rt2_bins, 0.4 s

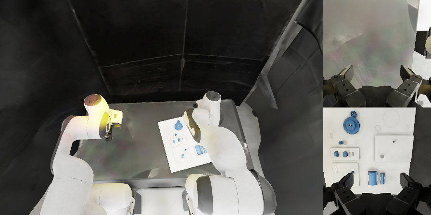R 380 -280 213, 0 0 -100, 20 -98 -1, 85. L 331 248 311, 1 2 -100, -100 3 -1, 85. Camera -85 -27 1222, 52 -1 -85, -5 -100 -2

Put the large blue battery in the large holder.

0 128 128 128 128 128 128 0 128 128 128 128 128 128 0
